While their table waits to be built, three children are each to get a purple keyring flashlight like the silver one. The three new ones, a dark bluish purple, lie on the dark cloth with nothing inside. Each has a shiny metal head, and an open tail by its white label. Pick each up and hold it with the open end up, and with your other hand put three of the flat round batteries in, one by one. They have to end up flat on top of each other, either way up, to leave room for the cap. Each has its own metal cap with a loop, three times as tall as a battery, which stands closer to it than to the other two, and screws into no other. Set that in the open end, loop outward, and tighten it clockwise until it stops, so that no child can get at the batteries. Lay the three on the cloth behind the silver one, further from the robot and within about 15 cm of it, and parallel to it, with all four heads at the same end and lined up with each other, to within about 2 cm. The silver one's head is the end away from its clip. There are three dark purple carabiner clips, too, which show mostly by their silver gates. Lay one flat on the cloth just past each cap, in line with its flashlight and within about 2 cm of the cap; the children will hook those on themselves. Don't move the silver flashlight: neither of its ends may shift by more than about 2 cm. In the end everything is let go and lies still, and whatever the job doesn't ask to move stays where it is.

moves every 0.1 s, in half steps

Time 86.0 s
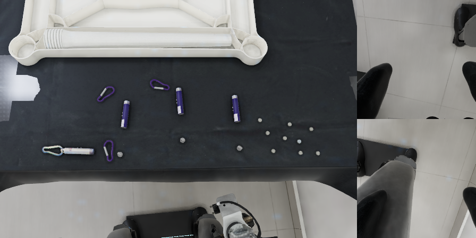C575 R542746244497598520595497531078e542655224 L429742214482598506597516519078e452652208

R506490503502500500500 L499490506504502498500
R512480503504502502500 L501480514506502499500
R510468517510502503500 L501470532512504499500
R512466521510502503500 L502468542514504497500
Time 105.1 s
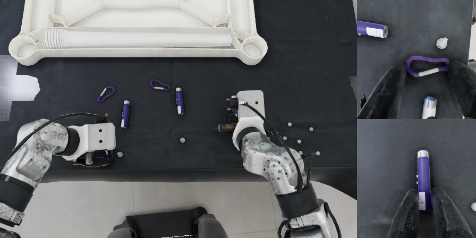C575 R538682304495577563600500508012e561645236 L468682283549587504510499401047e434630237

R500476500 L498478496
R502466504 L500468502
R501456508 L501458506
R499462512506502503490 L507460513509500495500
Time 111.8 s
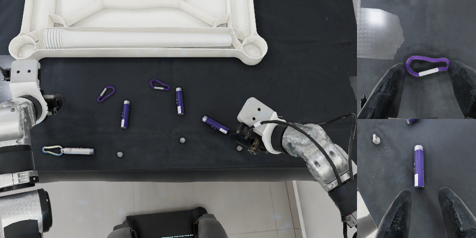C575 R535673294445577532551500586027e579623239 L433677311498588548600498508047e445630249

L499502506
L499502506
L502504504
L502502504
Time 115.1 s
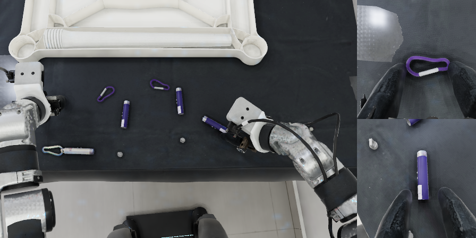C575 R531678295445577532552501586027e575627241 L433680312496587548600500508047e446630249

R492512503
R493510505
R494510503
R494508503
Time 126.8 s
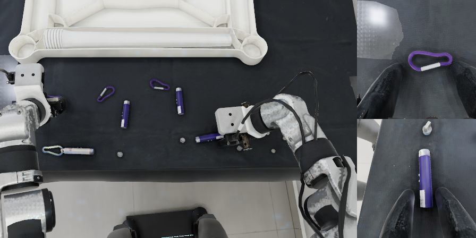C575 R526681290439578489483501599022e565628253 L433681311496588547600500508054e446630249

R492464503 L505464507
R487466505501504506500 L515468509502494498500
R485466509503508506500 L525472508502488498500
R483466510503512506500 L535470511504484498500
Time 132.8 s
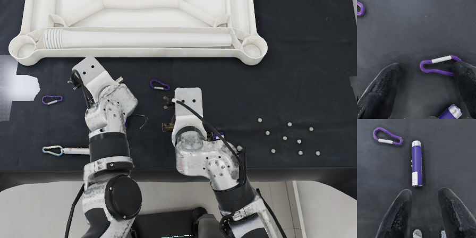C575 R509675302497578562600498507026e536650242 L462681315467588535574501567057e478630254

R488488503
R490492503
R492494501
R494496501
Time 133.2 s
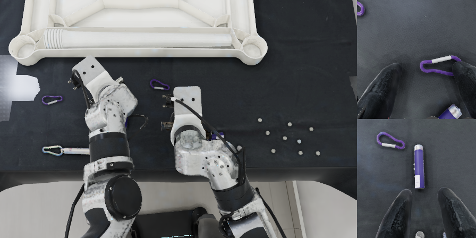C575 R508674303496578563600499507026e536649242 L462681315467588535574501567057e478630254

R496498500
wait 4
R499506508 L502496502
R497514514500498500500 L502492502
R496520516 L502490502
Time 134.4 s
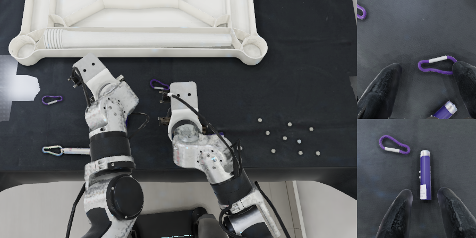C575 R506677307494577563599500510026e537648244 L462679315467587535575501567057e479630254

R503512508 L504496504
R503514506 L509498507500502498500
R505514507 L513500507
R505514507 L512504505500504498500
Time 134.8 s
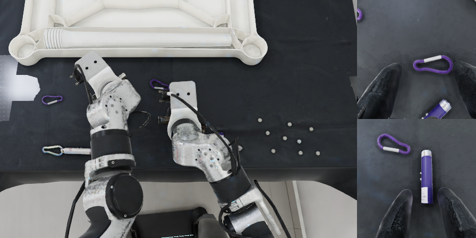C575 R506679307494577563599500510026e537648245 L464678316467587536575501566057e479629255

R505510507 L508502505
R505510507 L504502504
R505510507 L504502504500502500500
R506510505 L504504504
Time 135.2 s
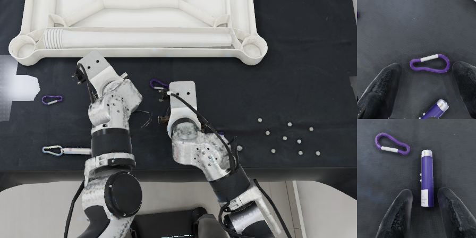C575 R506681308493577563599500510026e537648245 L465679316468588536576501565057e478628255

R506510505 L504506502
R506508505 L502504502
R506508505 L502504502500502498500
R506508505 L502504502
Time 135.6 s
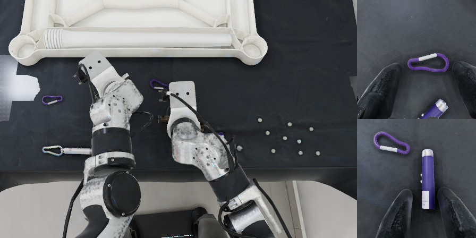C575 R505682309493577563599500510026e537648245 L465680317468588536577501564057e478628255

R506506503
R506506501 L502504502
R508506501 L500504502
R508506501 L500504502
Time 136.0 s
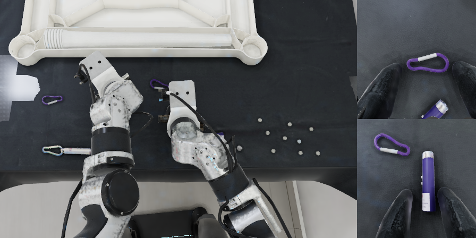C575 R505682309493577564599500510026e537647245 L465680317469588536577501564057e477628256

R508506501 L500504502
R506506499 L500506502
R506506499 L500506502
R506504499 L500506502
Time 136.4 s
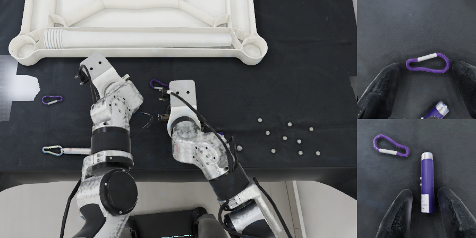C575 R506682309493577564599500510026e537647246 L465681317469588536577501564057e477627256

R504504498 L500504500
R504504496
R502504498
R502504498
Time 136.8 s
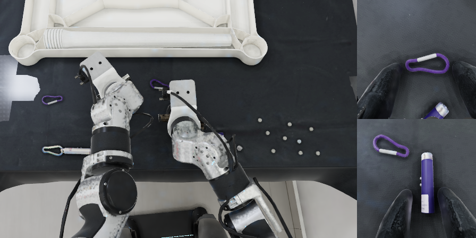C575 R506682309493577564599500510026e537647246 L465681317469588537577501564057e477627256

R502504498
R502504498
R502504498
R502504498
R502504498
R502502498
R502504498
R502504498
hold
R502504498
R502504498
R502502498
R502504498500500500483 L500500500500500500483
R502502498500500500483 L500500500500500500483
R500502498500500500490 L500500500500500500490
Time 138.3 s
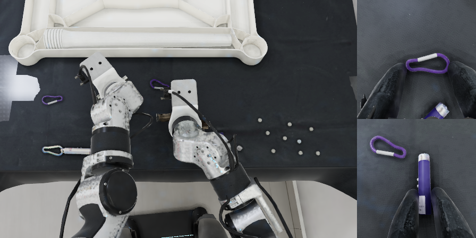C575 R506682310494577564600500509013e537647246 L465681317469588537577500564047e477627256

R496504496 L500500500500500500494
R496502496 L500500500500500500494
R496502496 L500500500500500500494
R496502496498498500487 L500500500500500500504
R496502496500498500487
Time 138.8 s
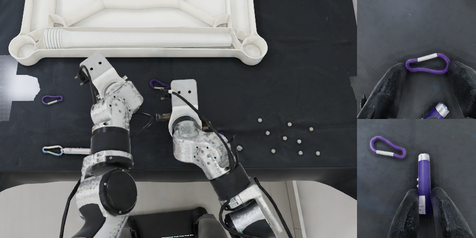C575 R506682310494577564600500509012e537647246 L465681317469588537577500564047e477627256

R498502496500498500488
hold
hold
R498496500 L500494500
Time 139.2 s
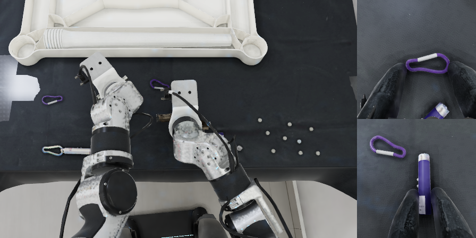C575 R506682310494576564600500509012e537647245 L465681317469588537577500564047e477628256

R498490500 L500488500
R500478500 L500478500
R500466502 L500470500
R497456506 L500466500
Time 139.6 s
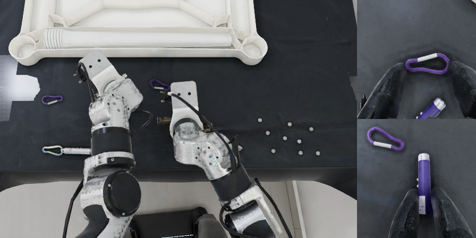C575 R508681307496579561599496511012e537647245 L465678317469588536577500564047e478628255

R493458511505502507490 L500474502
R493464515507502507490 L500482504
R492470517507502507490 L500490504
R490472517507502507490 L500492504
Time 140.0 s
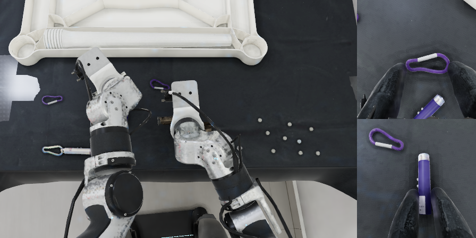C575 R508680307496580561599497511012e537647246 L465676317470588536577501564047e479627255

R490472517507502507490 L500492504
R490474517510502505490 L500492504
R495480514508502505490 L500494502
R497488510
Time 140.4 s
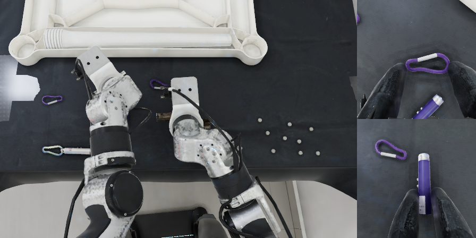C575 R507677309495578563599499510012e537647246 L465675317469588536577500564047e479627255

R497494506
R500496502
hold
hold
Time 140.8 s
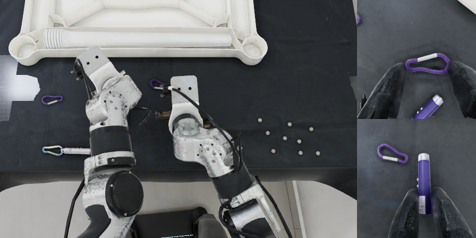C575 R506676309494577564600499510012e537647247 L465675317469588537577500564047e479627255

hold
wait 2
R500502498500494500490 L490498495500506500500
R500500498500488500490 L481496490500512500500
R498500496500484500490 L471494487500516500500
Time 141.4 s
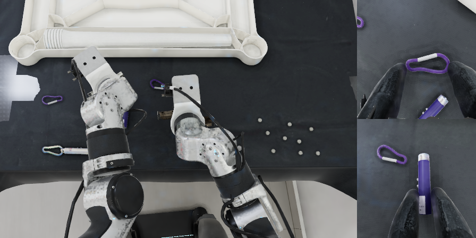C575 R507676309492576564599499513012e538647247 L463675316471588538579500561047e479629254

R495502491498482500490 L469492485500516502500
R495502491498482500490 L467492485500516502500
R497502492498484500490 L469492487500514502500
R497500494498484500490 L469494487500514500500
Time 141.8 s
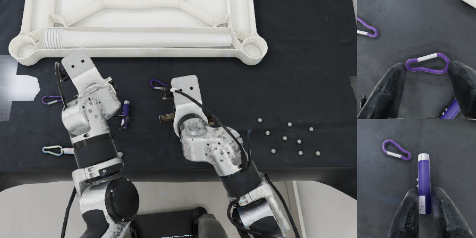C575 R507676309487577563598499522012e541646247 L458673314474588541585500553047e476632253

R497500494498484500490 L469496485500516500500
R497500494500484500490 L469498483500516500500
R495498493500482500490 L471496485500516500500
R496498496500482500490 L473496485500516500500
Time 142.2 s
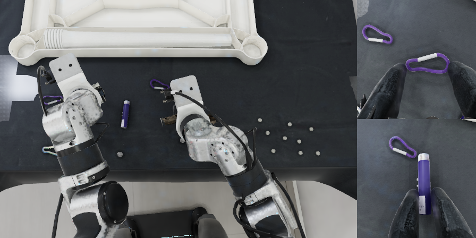C575 R506676308481577561595499531012e544645248 L453672312478587543589500546047e471635252

R499502494498484500490 L475496486500514500500
R496500496500486500490 L475500486500516498500
R496498496500484500490 L475502486498516498500
R498498496500484500490 L469504483498516498500
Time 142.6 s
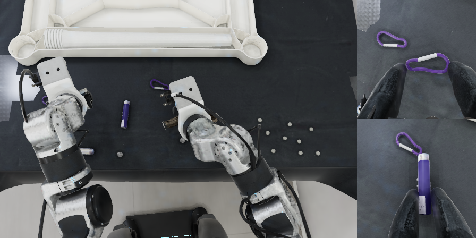C575 R506676307475577559592499540012e546644249 L448672309481587545593501537047e465637250

R500498496500484500490 L473504483500516498500
R498498496500484500490 L473504483500516498500
R500498498500486500490 L477502488500514498500
R500498498500486500490 L477506486500514498500
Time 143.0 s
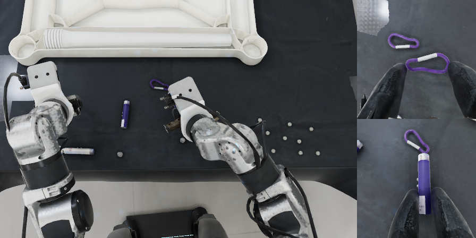C575 R505675306469577555587500549012e549642250 L443672307486587547596501528047e457638248

R502498498500486500490 L473508483500514498500
R504498500502484500490 L469508483500514498500
R502496500502484500490 L469508485500514496500
R502496500502486500490 L471508485500514496500
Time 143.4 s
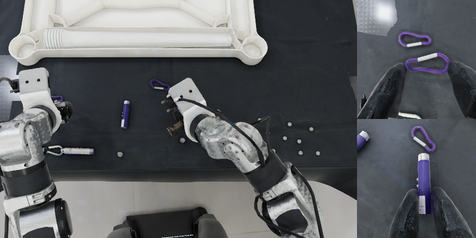C575 R505675305464578552582500557012e552640251 L438672305490587548598501518047e450638244

R500496500500488500490 L475508486500512496500
R502496500500484500490 L475514486498510496500
R502496500502480500490 L473518485500510496500
R506498501502476498490 L467522485500510498500e454488472
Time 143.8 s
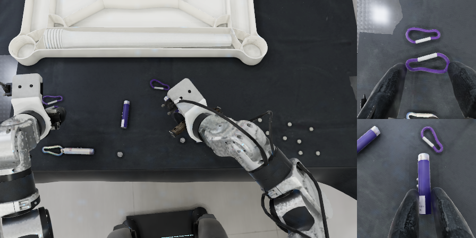C575 R504675304458578547575501567012e555637252 L435674303494588548600501510047e444637241

R504500500502482500490 L475516490500506498500e464490476
R504498500500480500490 L486520495
R506498501500478500490 L492526495501496494500
R508498503502476498490 L486528495502494496500
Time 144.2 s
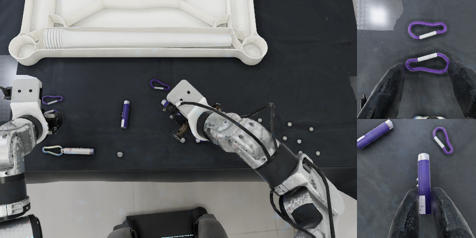C575 R504675302451578540564501577012e558634254 L434678302497588548600501506047e440636239

R506500499502470500490 L488518497502494496500
R506498497502464500490 L488508497
R508498499502460500490 L484502496
R506500497500458500490 L484500496
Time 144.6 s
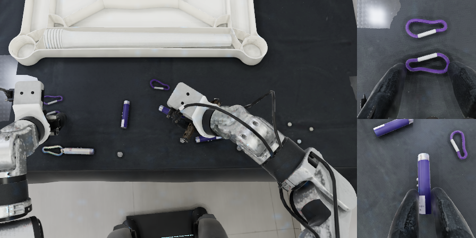C575 R504674301444577529547501588012e560630256 L434680302497588548600500506047e440636238

R506500497500458500490 L484500496
R508500497502458500490 L484500495
R510500499502458500490 L486500497
R510500499504458500490 L490498499
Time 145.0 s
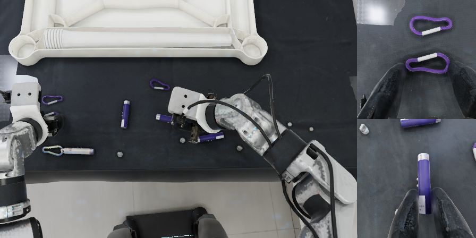C575 R503675298437577510518502598012e559626258 L433680301497588548600499508047e440637238

R510500501504460498490 L494498499
R508500499502458500490
R508502503502470500490
R512506505502482500490
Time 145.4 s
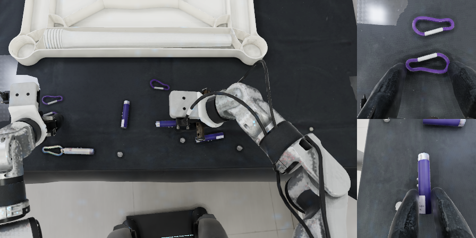C575 R503675296436577495494502600012e556626260 L433680301497588548600499509047e440637238

R509508507502492500490
R507506509502494500490
R507502511
R507500513 Le492492499
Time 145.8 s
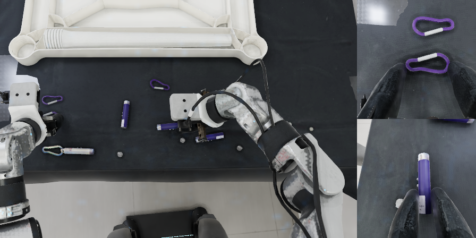C575 R503677295436577492489502599012e555626260 L432680301497587548600499509047e440636238

R505500511 Le492492499
R505502511 L506502501
R507502511 L508504501
R507502511
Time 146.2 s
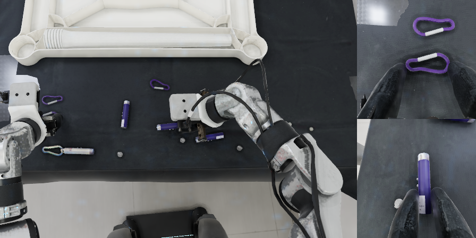C575 R503678296436577492489501599012e554627261 L432680301497588548600499508047e439636238

R507504511
R505504509
R507506509
R507506509
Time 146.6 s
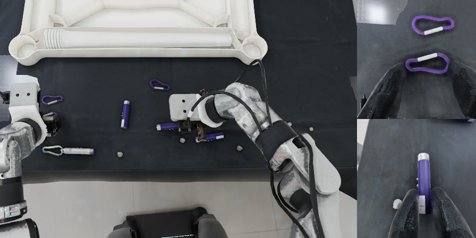C575 R503678296436577492488501599012e554627261 L433680301497588548600499508047e439636238

R507506509
R507506509
R507506507
R507506507
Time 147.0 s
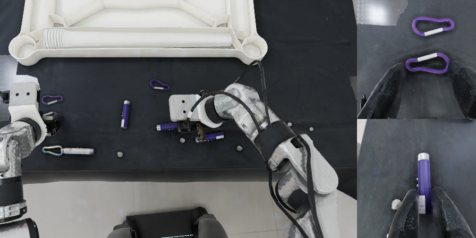C575 R503680296436577492488501599012e553627261 L433680301497588548600499508047e439636238

R507504507
R507502509
R509502509
R507502509
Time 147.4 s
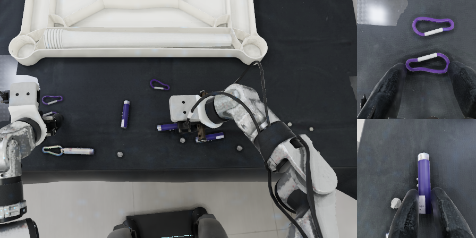C575 R504680296437577492488501599012e553628261 L433680301497588548600499508047e439636238

R507500507
R506500505
R504498504
R502496504
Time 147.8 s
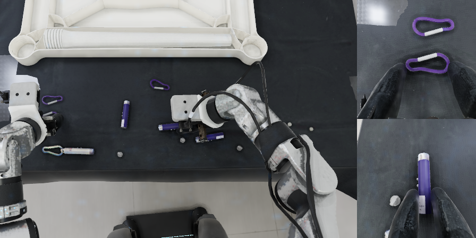C575 R504681296437577492489501599012e553628260 L433680301497588548600499508047e439636238

R502498504
hold
hold
hold
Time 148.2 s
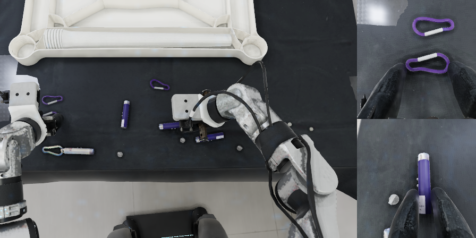C575 R504680297437577493490501599012e553628260 L433680301497588548600499508047e439636238

hold
R500502500 L500504500
R498506500 L502506500
R498510500 L504510500
R498512498 L506512501
R502510498 L504510498
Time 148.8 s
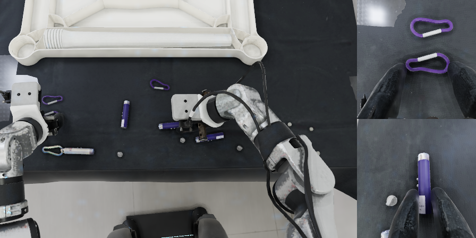C575 R504681297436577493490501600012e552628260 L433681302497587549600498508047e439636238

R502506498 L502508498
R500504498500498498514 L500506498498500502514
R500504498500498498510 L500506498498500502507
R500502498500498500507 L502504498
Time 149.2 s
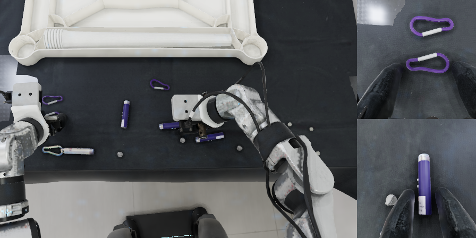C575 R504682297437577493490500599022e552628260 L433681302497587548600499508055e439636238

R500502498
hold
hold
hold
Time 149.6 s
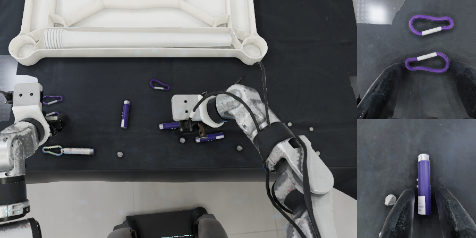C575 R504682297436577493490500599022e552628260 L433681302497588548600499508054e440636238

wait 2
R500488498 L500492500
R500476498 L500484500
R500466500 L500478500
R496468502 L498476502
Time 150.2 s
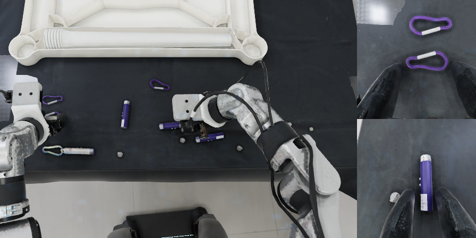C575 R505679296437578493489501599022e554627260 L433680301496588547600500508054e440636238

R494466503500508500500 L498472502
R492464503500514500500 L500466502
R493468505500516500500 L502470502
R489474505500524500500 L502482502
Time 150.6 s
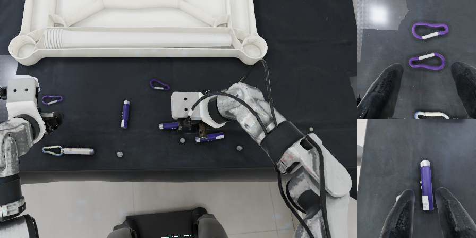C575 R504676296438579496496502600022e557625260 L433675301496588548600500508054e439635239

R487480507500536498500 L502492500
R487482505500544498500 L500494502e488490497
R490486503498546496500 L502494502e488490497
R491484505498548496504 L504498502
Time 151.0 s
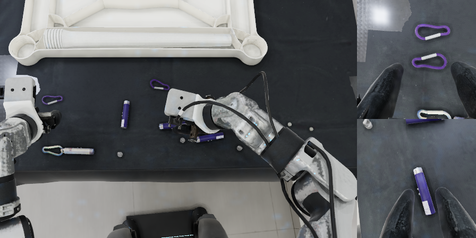C575 R503674297442580511521501598022e559626259 L433674301495588548600501508054e438634238

R489484505498548496500 L508502501
R488486503498548496500
R490486501498546496500
R492486503498546496500
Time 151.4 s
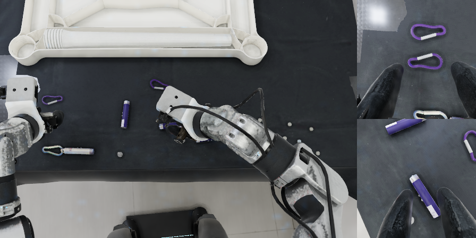C575 R500673297450582526547501588025e556630257 L433674302497588548600499508054e438634238

R490484503498546496500
R488484503498546496500
R488486503498546496500
R488488503498546496500 Le490492497
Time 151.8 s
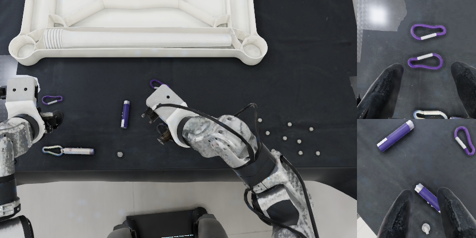C575 R496672297460584537569501572025e545638255 L433674302496588548600500508054e437633238

R489490505499548494500 Le490490497
R492494503497548494500
R488498501495548493500 L504502502
R482500498494544495500
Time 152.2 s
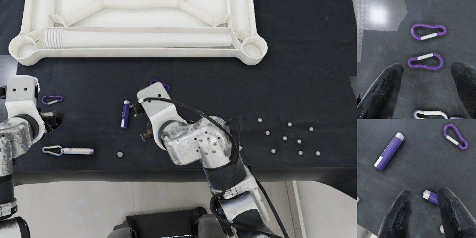C575 R493671297474586544587501549025e531643250 L433674302496588548600500508054e436633238

R476500496494540495500
R486500501498532496500e473498491
R482502500500524496500e486496499
R474498500500518498500
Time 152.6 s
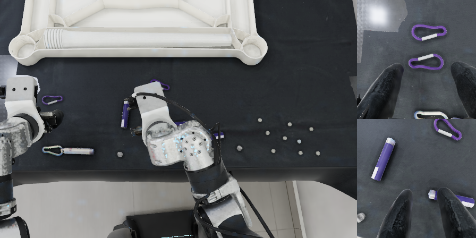C575 R491672297486588546595500530025e524643248 L433674302497588548600500508054e436632238

R457496492500514500500
R462496494500514498500
R470498497502512496500
R476496500502508498500
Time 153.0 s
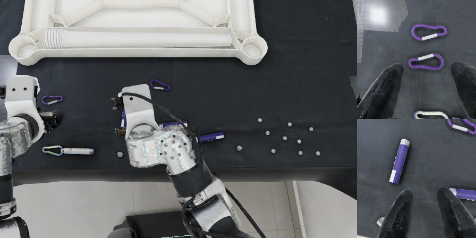C575 R485673296489589545598501521025e519642247 L433674302496588548600500508054e436632238

R478494500504506498500 Le490492497
R476494498504506498500 Le490490497
R474494498504504498500
R476494498504504498500 L506502499
